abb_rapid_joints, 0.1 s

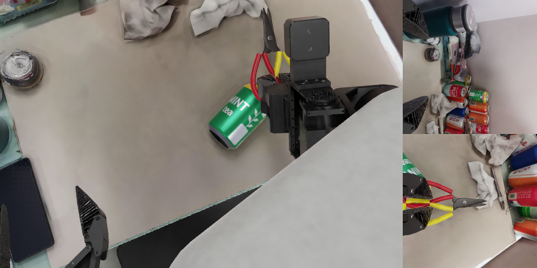R joints 14 -20 22 -137 -75 46 -85, 314 -145 106, 50 -14 -85, -28 -96 0, 12. L joints 73 6 7 -149 9 -2 -6, 267 227 238, 95 -14 -28, -14 -99 2, 92. Camera 157 49 884, 15 -6 -99, -38 -92 0
T_ROB_R: MoveAbsJ [14.4,-20.0,22.0,-136.8,-75.1,45.6,-85.1], vmax, fine, tool0;
T_ROB_R: g_MoveTo 12.0;
T_ROB_L: MoveAbsJ [73.0,5.8,7.3,-149.0,8.8,-1.8,-6.2], vmax, fine, tool0;
T_ROB_L: g_MoveTo 92.4;

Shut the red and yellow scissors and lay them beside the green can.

T_ROB_R: MoveAbsJ [26.8,-20.8,14.0,-141.9,-74.9,41.2,-80.9], vmax, fine, tool0;
T_ROB_R: g_MoveTo 0.0;
